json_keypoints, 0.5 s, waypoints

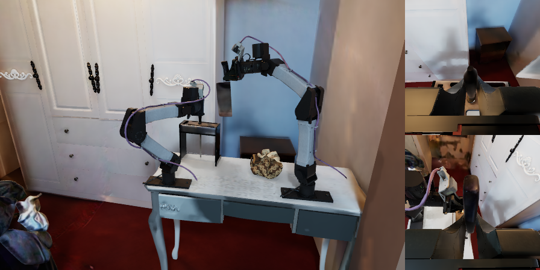R 258 79 468, 26 96 -14, 95 -23 19, 16. L 289 209 282, 99 -10 -12, -10 -99 1, 18. Camera -1103 -40 674, 92 16 -35, 17 -99 0
{"right": {"points": [227.3, -35.6, 484.5, 241.3, 83.3, 464.6, 275.6, 75.0, 471.5]}, "left": {"points": [171.0, 221.6, 296.4, 287.5, 190.4, 281.9, 291.3, 227.9, 281.4]}}

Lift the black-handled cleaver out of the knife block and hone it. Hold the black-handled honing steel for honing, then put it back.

{"right": {"points": [227.3, -35.5, 484.4, 248.9, 81.5, 466.1, 268.0, 76.8, 469.9]}, "left": {"points": [171.0, 221.5, 288.2, 286.2, 178.3, 273.4, 292.6, 240.1, 272.8]}}
